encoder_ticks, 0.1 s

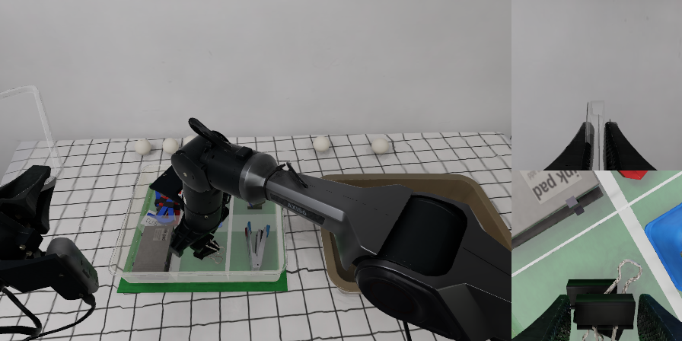R joints 54 139 -122 0 65 -7, 323 129 49, 10 16 -98, 86 -50 1, 37. L joints 5 40 -9 20 -29 70, 267 283 269, 100 -6 0, 0 0 -100, 6. Camera 13 18 546, 69 2 -73, 0 -100 -3
2657,3628,656,2045,2793,1968,37,2102,2503,1949,2270,1723,2850,6

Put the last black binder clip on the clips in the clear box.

2659,3624,655,2050,2787,1963,48,2102,2503,1949,2270,1723,2850,0
